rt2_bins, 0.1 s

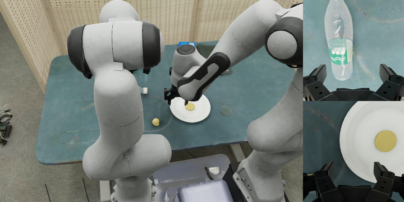R 366 -3 85, 2 1 -100, -17 -99 -1, 64. L 506 235 133, 7 38 -92, -98 22 2, 85. Camera -332 233 1033, 61 -10 -79, -16 -99 0

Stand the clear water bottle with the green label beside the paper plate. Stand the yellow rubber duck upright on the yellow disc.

0 126 133 128 128 128 116 63 130 127 119 129 128 127 0
